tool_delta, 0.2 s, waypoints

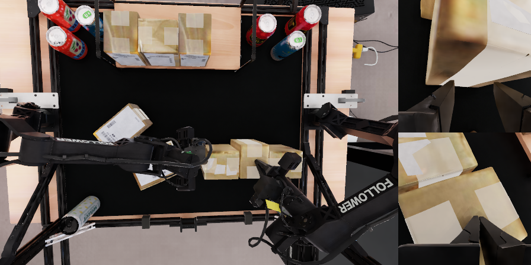R 212 598 -136, -40 76 52, 39 -37 84, 0. L 44 660 -140, 61 75 -26, 1 -33 -95, 34. Camera 751, 7 99 -8, 100 -7 0

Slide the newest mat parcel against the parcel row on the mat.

R498500501500499500500 L507501505499500500501
